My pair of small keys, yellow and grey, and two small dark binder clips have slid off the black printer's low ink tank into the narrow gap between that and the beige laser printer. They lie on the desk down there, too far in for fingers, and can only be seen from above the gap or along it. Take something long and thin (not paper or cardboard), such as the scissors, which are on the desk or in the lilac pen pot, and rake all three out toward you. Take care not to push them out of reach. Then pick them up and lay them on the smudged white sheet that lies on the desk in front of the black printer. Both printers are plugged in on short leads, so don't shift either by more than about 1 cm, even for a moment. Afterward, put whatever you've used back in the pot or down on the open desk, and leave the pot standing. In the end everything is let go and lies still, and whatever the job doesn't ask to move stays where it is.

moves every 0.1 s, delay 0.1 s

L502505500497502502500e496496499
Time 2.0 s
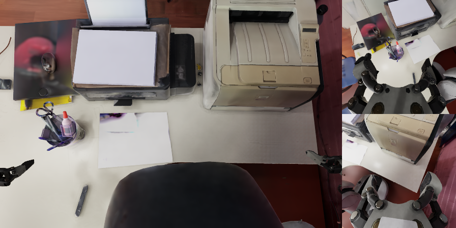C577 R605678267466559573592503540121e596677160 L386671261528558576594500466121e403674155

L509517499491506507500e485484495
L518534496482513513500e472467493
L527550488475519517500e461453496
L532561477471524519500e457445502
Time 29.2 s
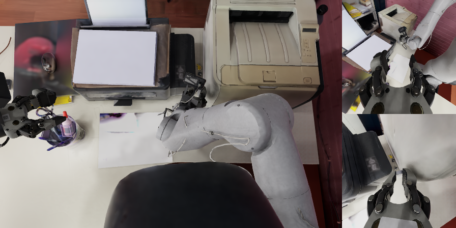C577 R522719322540550577590493457016e538619269 L429642283583537541549484414055e371651186

R502500514
R503500514500501499490
R503501515
R501502515
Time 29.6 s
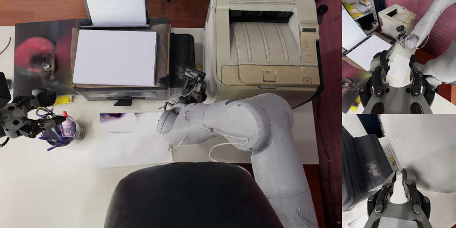C577 R522719328541550577590492457016e539620270 L429642283583537541549484414055e371651186

R501502514e509508503
R501502514500500501490e510508504
R502503513
R501502511
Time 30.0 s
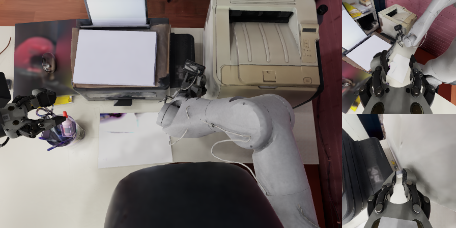C577 R522720334540550577590493457016e541623271 L429642283583537541549484414055e371651186

R501502510
R502503509
R502502509500500501490e508506502
R501502508e508506502
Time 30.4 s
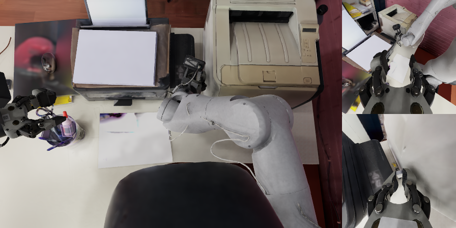C577 R522720338540550577590493457016e541624271 L429642283583537541549484414055e371651186

R502503506
R501503506
R500502506
R501501505500500501490
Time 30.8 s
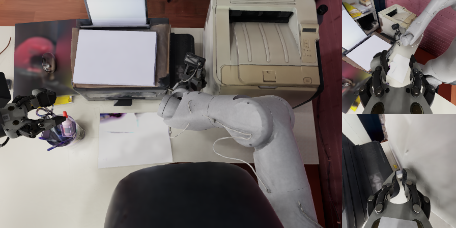C577 R522721341540550577590494457016e542626271 L429642283583537541549484414055e371651186

R500501503
R501502503
R501503503
R501504502
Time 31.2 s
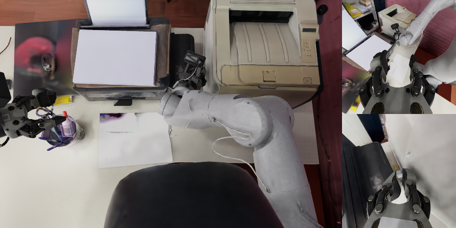C577 R522722342539550577590495457016e542627271 L429642283583537541549484414055e371651186

R501504502
R500503501
R500503500
R500504500
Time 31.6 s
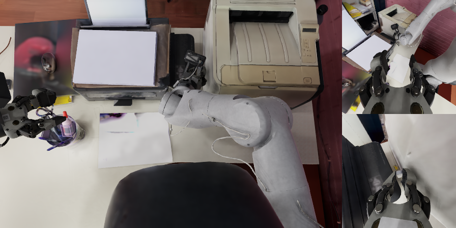C577 R523723343539550577590495457016e542628271 L429642283583537541549484414055e371651186

R500505500
R500505500
R500505500
R500504500499500501490
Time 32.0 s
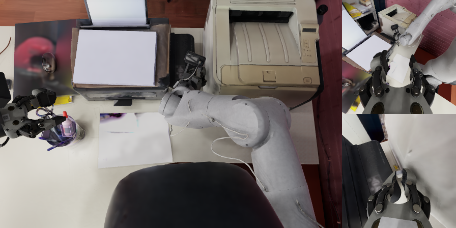C577 R523724343539550577590495457016e542629271 L429642283583537541549484414055e371651186

R500503500
hold
hold
hold
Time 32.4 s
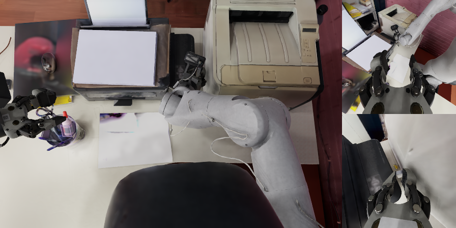C577 R523725343539551577590495457016e542630271 L429642283583537541549484414055e371651186

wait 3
R500502501
R500503502498500500490
R500503502497500501490
R501502503498501501490
R502501503498501500490
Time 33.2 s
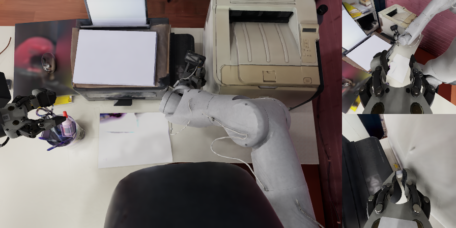C577 R523727344539554575590495457016e542630272 L429642283583537541549484414055e371651186

R500502502
R500503500
R499503499
R499503499
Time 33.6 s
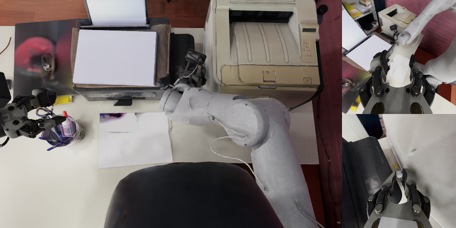C577 R523728344539555574590494457016e542631272 L429642283583537541549484414055e371651186

R499503499
R500503498
R500503498
R500502499
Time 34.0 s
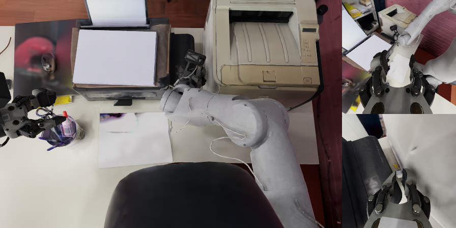C577 R523728344539554574590494457016e542631271 L429642283583537541549484414055e371651186

R500502498
R500502498
R500502498
R500502498
R500502498
R500502498
R500502499
R500502499
R500502499
R500502499
R500501499
R500501499
R500500498501500500490
R499499497502500500490
R499498497503500499490
R499497498503499499490
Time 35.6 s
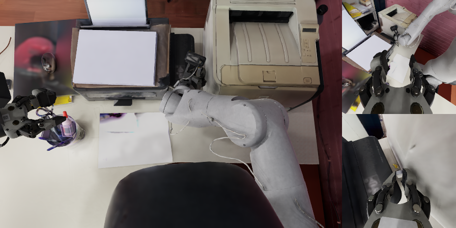C577 R523728343539553575590495457016e542632271 L429642283583537541549484414055e371651186

R499497499
R500497501
R500497502
R500497503
